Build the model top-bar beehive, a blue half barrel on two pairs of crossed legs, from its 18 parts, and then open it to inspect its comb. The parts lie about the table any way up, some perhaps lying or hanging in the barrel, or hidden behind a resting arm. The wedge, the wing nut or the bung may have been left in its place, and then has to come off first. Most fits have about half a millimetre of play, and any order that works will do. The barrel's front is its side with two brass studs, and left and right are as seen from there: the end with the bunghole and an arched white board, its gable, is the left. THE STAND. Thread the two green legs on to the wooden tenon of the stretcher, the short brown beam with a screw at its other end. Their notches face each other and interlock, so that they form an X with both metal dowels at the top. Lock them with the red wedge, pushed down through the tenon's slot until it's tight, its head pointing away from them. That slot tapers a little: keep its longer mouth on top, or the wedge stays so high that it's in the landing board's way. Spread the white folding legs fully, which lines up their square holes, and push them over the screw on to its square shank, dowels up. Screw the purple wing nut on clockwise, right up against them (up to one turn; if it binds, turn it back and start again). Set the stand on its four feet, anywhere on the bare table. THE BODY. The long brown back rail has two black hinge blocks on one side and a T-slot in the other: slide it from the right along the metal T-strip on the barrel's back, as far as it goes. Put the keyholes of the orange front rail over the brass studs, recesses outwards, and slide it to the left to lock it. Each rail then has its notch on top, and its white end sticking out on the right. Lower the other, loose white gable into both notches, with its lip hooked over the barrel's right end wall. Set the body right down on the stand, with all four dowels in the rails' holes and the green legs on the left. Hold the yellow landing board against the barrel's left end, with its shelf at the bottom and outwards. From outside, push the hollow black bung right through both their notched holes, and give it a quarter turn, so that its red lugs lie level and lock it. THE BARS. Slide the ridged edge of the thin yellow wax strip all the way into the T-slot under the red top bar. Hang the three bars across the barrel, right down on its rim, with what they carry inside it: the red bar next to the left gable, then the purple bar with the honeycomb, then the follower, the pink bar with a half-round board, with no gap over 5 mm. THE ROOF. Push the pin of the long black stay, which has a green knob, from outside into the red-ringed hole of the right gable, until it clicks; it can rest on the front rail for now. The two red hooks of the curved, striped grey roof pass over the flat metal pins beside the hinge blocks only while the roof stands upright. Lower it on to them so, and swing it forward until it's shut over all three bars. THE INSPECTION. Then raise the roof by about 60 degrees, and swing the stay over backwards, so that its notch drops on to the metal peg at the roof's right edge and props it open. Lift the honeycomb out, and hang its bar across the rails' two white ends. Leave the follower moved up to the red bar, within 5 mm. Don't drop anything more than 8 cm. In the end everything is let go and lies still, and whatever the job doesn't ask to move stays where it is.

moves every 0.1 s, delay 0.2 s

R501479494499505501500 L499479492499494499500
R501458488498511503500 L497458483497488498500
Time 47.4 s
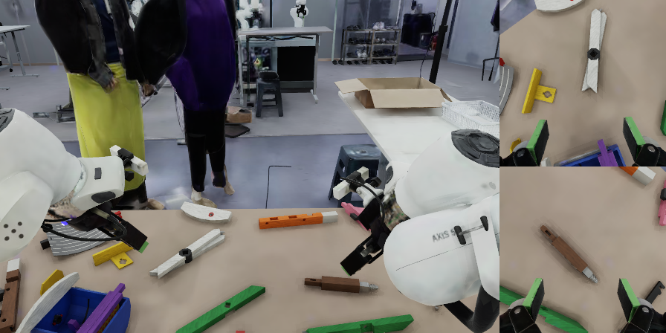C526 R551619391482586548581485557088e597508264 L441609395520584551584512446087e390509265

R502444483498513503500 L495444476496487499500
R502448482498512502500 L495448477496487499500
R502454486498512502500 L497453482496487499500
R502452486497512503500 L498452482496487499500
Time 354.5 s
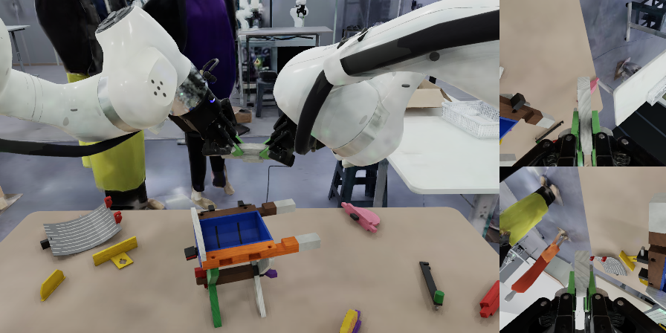C526 R507578427448564557480556419015e585511290 L494578430546579541520445581014e408513302

L500500500500500500486
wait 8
R500500500500500500514
R500500500500500500510
R500500500500500500510
hold
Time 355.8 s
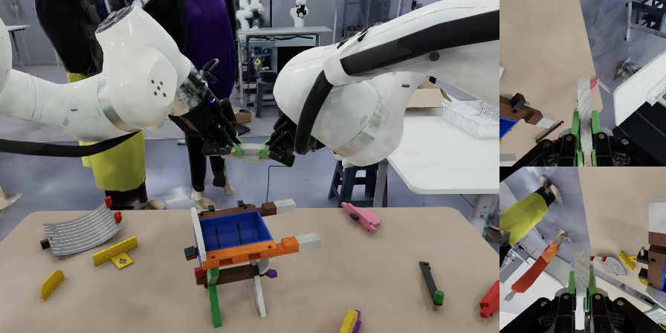C526 R507578427448564557480556419022e585511290 L494578430546579541520445581014e408513302

hold
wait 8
R504495495
R508490491
R511487487
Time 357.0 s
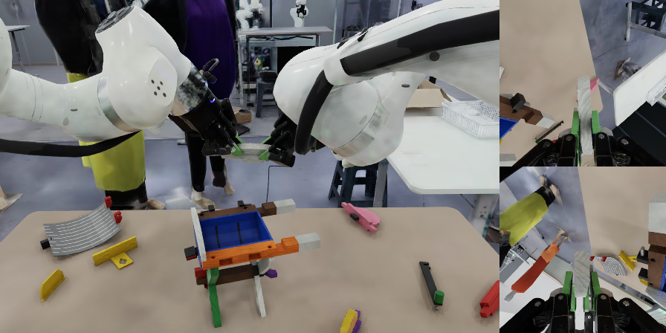C526 R507578427448564557480556419024e586510289 L494578430546579541520445581014e408513302

R511488487
R510490489
R510489488
R506493492
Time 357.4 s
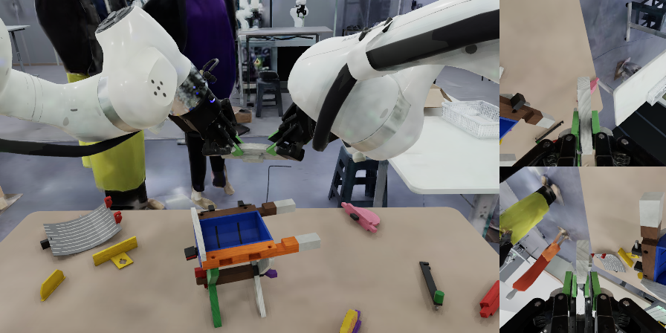C526 R512572422448563557480556420024e590509284 L494578430546579541520445581014e408513302

R502498496
R499502500
hold
hold
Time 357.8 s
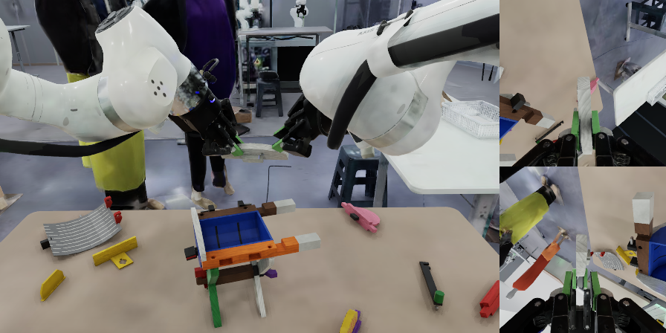C526 R513571420448564557480556419024e593508281 L494578430546579541520445581014e408513302

hold
hold
hold
R510504495501493497500
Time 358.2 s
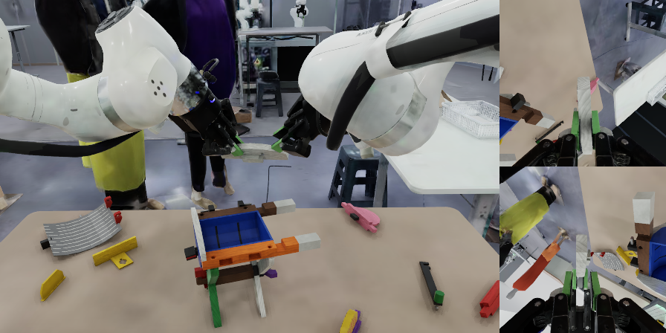C526 R513570420448564557480556419024e593508281 L494578430546579541520445581014e408513302

R520506490501485493500
R528507486501482493500
R527506486501482494500
R525510486502483494500
R525510487502483493500
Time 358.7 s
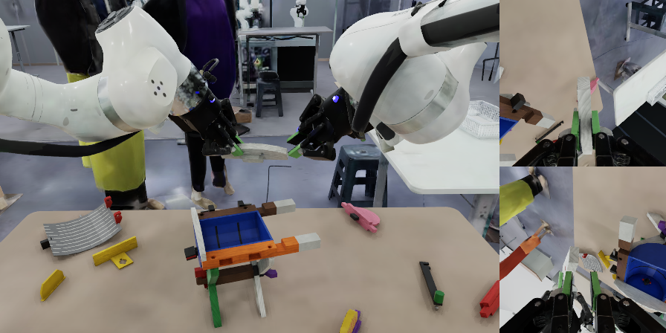C526 R523573416443568545506558419024e597508279 L494578430546579541520445581014e408513302

R525509486502483493500
R525510486501483493500
R526512488502483493500
R525511488502483493500
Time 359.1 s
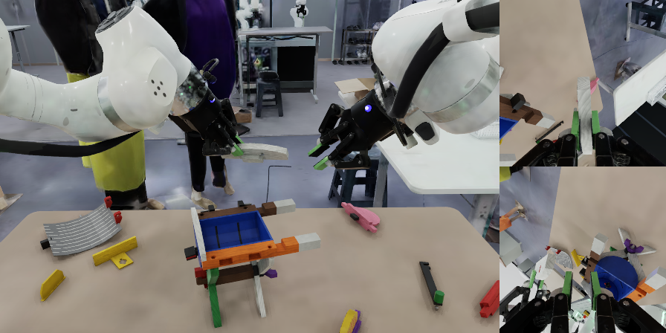C526 R532578411441573534529559424024e601508277 L494578430546579541520445581014e408513302

R525511487502483493505
R524511487501483493505
R525512488501483493505
R525513489502482493500
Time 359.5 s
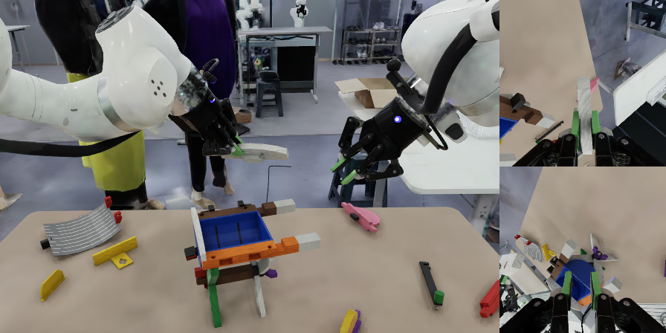C526 R543583405442579521553556436027e603508277 L494578430546579541520445581014e408513302

R524515490502483493500
R524515489502483493500
R524515489502483492500
R524515489501483492500
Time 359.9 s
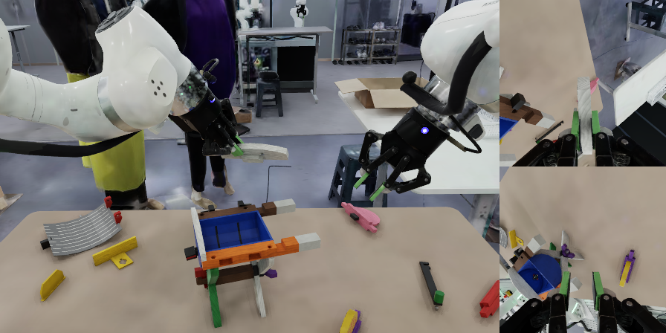C526 R555590400449585508576549457030e603508278 L494578430546579541520445581014e408513302

R522516490501483493500
R521516491502483493500
R522517490502483493500
R522517489502483493500
